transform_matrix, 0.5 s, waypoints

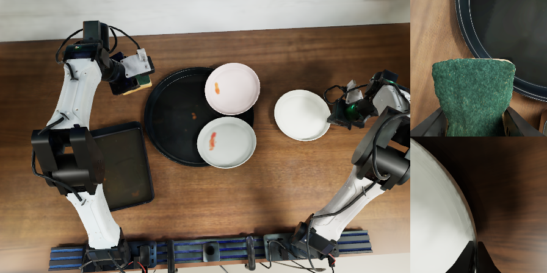R 376 -412 26, 19 26 -95, -27 -91 -31, 3. L 484 200 148, 31 -31 -90, -93 -32 -21, 44. Camera -4 13 929, 36 -2 -93, -5 -100 0
right matrix: 0.946 -0.266 0.186 0.376 -0.308 -0.915 0.262 -0.412 0.100 -0.305 -0.947 0.026; gripper: 0.003
left matrix: 0.225 -0.925 0.306 0.484 -0.897 -0.319 -0.307 0.200 0.382 -0.206 -0.901 0.148; gripper: 0.044

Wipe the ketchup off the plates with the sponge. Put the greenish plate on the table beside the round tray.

right matrix: 0.947 -0.259 0.189 0.375 -0.305 -0.911 0.279 -0.409 0.100 -0.322 -0.942 0.026; gripper: 0.000
left matrix: 0.224 -0.925 0.306 0.484 -0.896 -0.319 -0.309 0.200 0.384 -0.205 -0.900 0.148; gripper: 0.000
